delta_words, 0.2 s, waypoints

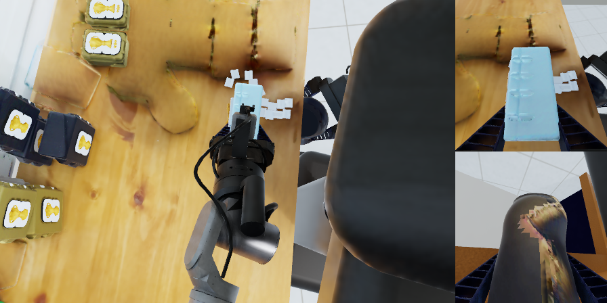R 190 965 230, -67 67 -32, 44 0 -90, 91. L 36 813 187, 9 62 78, 99 0 -11, 57. Camera 873, 0 99 16, 100 0 0

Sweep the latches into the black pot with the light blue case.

R right 0 close 41 L right 3 tipaway 0 close 41
